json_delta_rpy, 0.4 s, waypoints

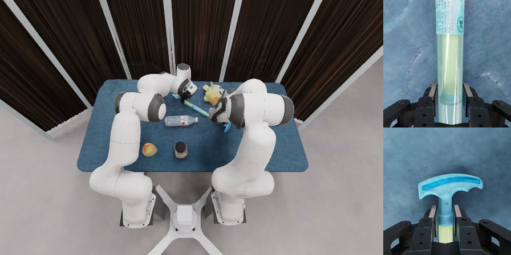R 468 -273 41, 0 -1 -100, -80 59 0, 18. L 661 -9 41, 2 0 -100, -80 60 -2, 27. Camera -193 -18 1162, 49 -3 -87, -2 -100 2

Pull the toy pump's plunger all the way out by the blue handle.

{"right": {"position": {"x": -48.0, "y": -51.3, "z": 8.2}, "rotation": {"roll": 0.5, "pitch": -0.3, "yaw": 0.0}, "grip": 0.00}, "left": {"position": {"x": -8.2, "y": 5.6, "z": 7.4}, "rotation": {"roll": 0.4, "pitch": 1.3, "yaw": 0.5}, "grip": 0.00}}
